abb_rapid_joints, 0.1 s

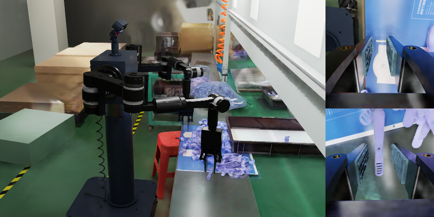R joints -4 57 -60 88 87 -52, 575 -331 31, 0 0 -100, 98 -19 0, 33. L joints 3 64 -86 93 -89 26, 424 159 23, -1 0 -100, 100 8 -1, 19. Torso joints 81. Base. Camera 533 -1770 856, -12 93 -34, 99 13 0
T_ROB_R: MoveAbsJ [-3.7,56.6,-59.8,88.0,86.7,-52.4], vmax, fine, tool0;
T_ROB_R: g_MoveTo 32.6;
T_ROB_L: MoveAbsJ [3.5,63.9,-85.8,92.7,-88.5,25.8], vmax, fine, tool0;
T_ROB_L: g_MoveTo 19.3;
Set_torso [81.0];
Set_base [0.0,0.0,0.0];

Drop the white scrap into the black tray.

T_ROB_R: MoveAbsJ [-3.9,56.6,-59.8,87.9,86.5,-52.4], vmax, fine, tool0;
T_ROB_R: g_MoveTo 34.7;
T_ROB_L: MoveAbsJ [3.7,63.9,-85.7,92.9,-88.4,25.8], vmax, fine, tool0;
T_ROB_L: g_MoveTo 15.1;
